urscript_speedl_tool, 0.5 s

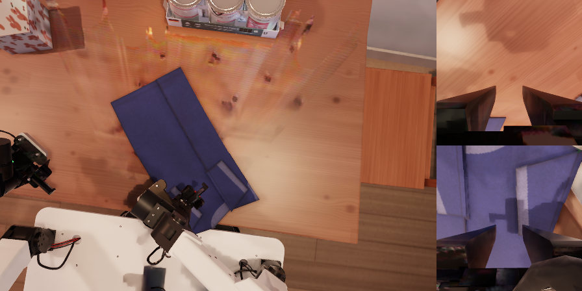R -75 916 -83, 8 97 22, -74 21 -64, 32. L -431 873 24, 4 94 33, -69 -21 70, 33. Camera 976, 1 100 6, 100 -1 0

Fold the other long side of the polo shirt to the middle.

speedl(in_tool([0.022, 0.023, 0.035, -0.12, -0.03, -0.01]), a=5) # right
rq_move(159) # right
speedl(in_tool([0.000, 0.000, 0.000, 0.00, 0.00, 0.00]), a=5) # left
rq_move(157) # left
